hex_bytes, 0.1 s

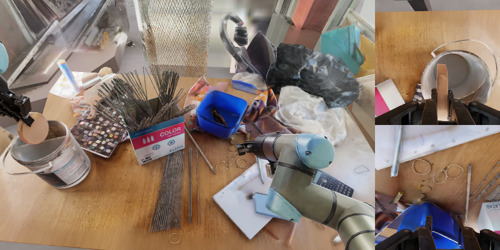R 206 604 400, -23 79 57, -95 -4 -32, 34. L -480 442 380, 9 100 -1, -99 9 7, 16. Camera 789, 0 77 63, 100 0 0

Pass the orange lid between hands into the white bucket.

7EC6F78E38A981F8C89D17CF8587FC7B3807802FF7
